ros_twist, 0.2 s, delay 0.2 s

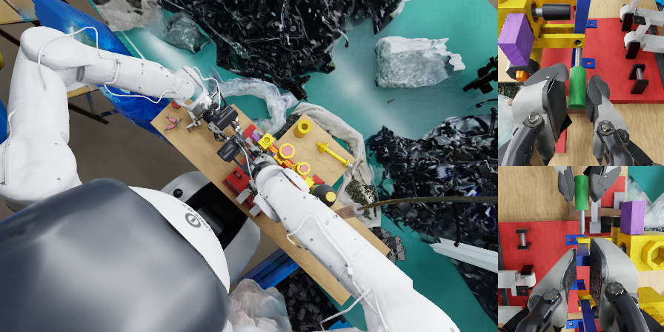R 318 27 207, 15 50 -85, 99 -1 17, 10. L 327 86 153, 0 -96 -27, -100 1 -3, 13. Camera 241 -31 985, 6 6 -100, 69 -73 0

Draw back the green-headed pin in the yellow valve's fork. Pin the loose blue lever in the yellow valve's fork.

right_twist: {linear: {x: 0.000, y: 0.000, z: 0.000}, angular: {x: 0.00, y: 0.00, z: 0.00}}
right_gripper: {position: 0.000}
left_twist: {linear: {x: 0.001, y: -0.010, z: 0.000}, angular: {x: 0.00, y: 0.00, z: 0.00}}
left_gripper: {position: 0.000}
